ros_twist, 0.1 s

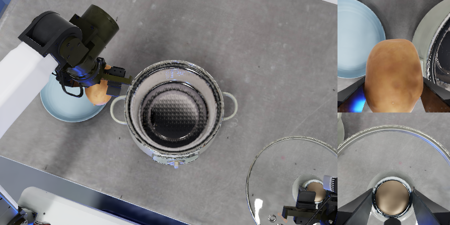R 277 -290 226, 47 12 -87, 24 -97 0, 45. L 354 195 181, 5 -1 -100, 12 -99 2, 56. Camera 193 -23 812, 24 8 -97, 32 -95 0

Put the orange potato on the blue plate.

right_twist: {linear: {x: 0.000, y: 0.000, z: 0.000}, angular: {x: 0.00, y: 0.00, z: 0.00}}
right_gripper: {position: 0.000}
left_twist: {linear: {x: -0.005, y: 0.109, z: -0.076}, angular: {x: 0.04, y: 0.08, z: -0.07}}
left_gripper: {position: 0.015}
